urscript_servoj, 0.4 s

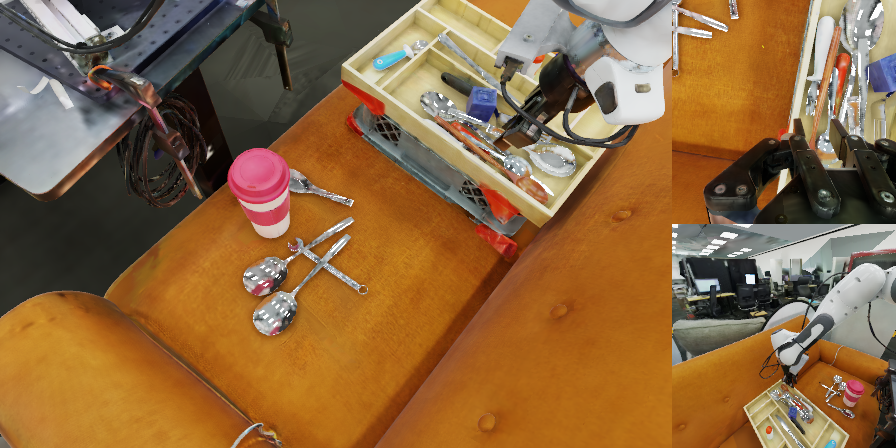R joints 11 67 4 -76 0 126 13, 608 162 214, -28 -1 -96, 1 100 -1, 30. Camera 611 -325 730, -25 38 -89, 85 53 -1
servoj([0.1882, 1.1751, 0.0724, -1.3193, -0.0053, 2.2074, 0.2192])
rq_move(169)

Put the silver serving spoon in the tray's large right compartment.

servoj([0.1242, 1.0162, 0.0633, -1.6208, -0.0167, 2.3135, 0.1270])
rq_move(168)
